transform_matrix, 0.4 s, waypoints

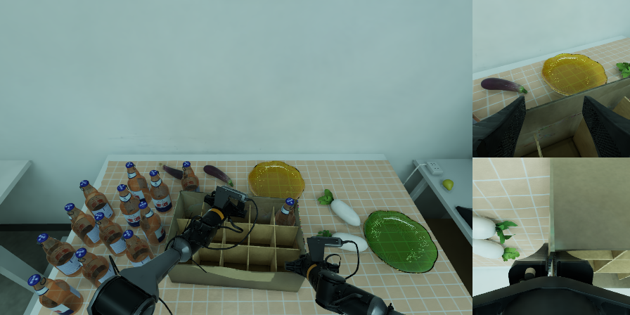R 270 -159 148, 63 -4 -77, 6 100 0, 4. L 467 55 198, 83 -41 -38, -44 -90 0, 64. Camera -51 59 905, 70 -1 -71, -1 -100 1
right matrix: -0.771 0.061 0.634 0.270 0.047 0.998 -0.039 -0.159 -0.635 0.000 -0.772 0.148; gripper: 0.004
left matrix: 0.342 -0.440 0.830 0.467 -0.171 -0.898 -0.405 0.055 0.924 -0.003 -0.382 0.198; gripper: 0.064

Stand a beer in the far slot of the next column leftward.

right matrix: -0.771 0.062 0.634 0.271 0.049 0.998 -0.038 -0.159 -0.635 0.002 -0.772 0.148; gripper: 0.000
left matrix: 0.360 -0.115 0.926 0.535 -0.041 -0.993 -0.107 0.222 0.932 0.000 -0.362 0.196
